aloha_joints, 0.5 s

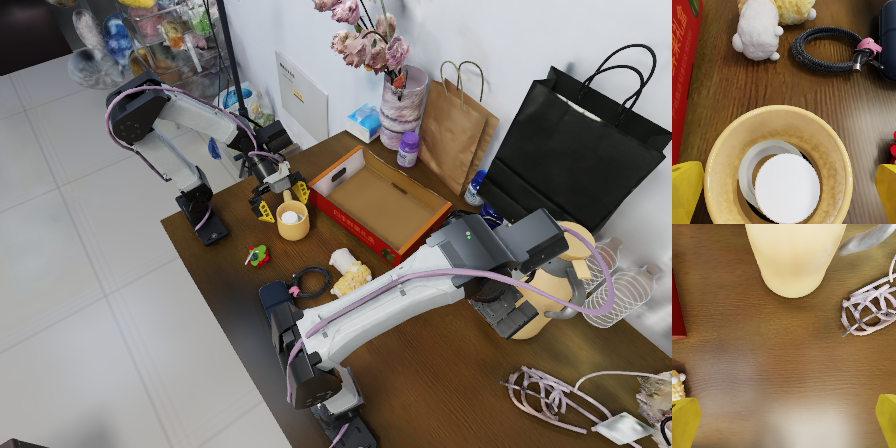R joints -14 78 97 -83 -7 -10, 275 -359 308, 45 1 -89, -3 -100 -2, 94. L joints -10 74 29 -29 53 69, 183 144 81, 2 -82 -57, -100 -4 2, 94. Camera -99 -452 909, 35 47 -81, 80 -59 0
[-0.169, 1.292, 0.504, -0.508, 0.933, 1.210, 1.00, -0.240, 1.356, 1.694, -1.455, -0.115, -0.176, 1.00]

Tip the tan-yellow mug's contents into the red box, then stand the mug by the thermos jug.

[-0.214, 1.346, 0.455, -0.330, 0.907, 1.126, 1.00, -0.240, 1.356, 1.694, -1.455, -0.115, -0.176, 1.00]
